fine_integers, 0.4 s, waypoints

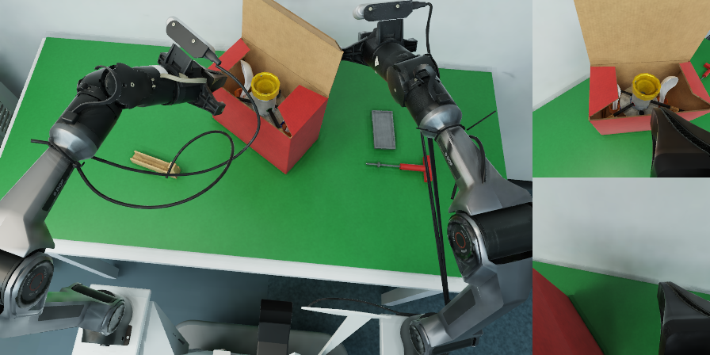R 525 -157 246, 82 19 -54, 23 -97 1, 0. L 392 110 271, 58 -53 -62, -68 -74 0, 0. Camera -30 1 861, 38 2 -93, 7 -100 0
52477,-15658,24563,-26501,-3100,-14500,0,39173,10968,27114,23981,-9294,11602,0

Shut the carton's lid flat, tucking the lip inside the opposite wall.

49942,-13113,29588,-26296,-3045,-14640,0,39159,10956,27119,23979,-9287,11650,0
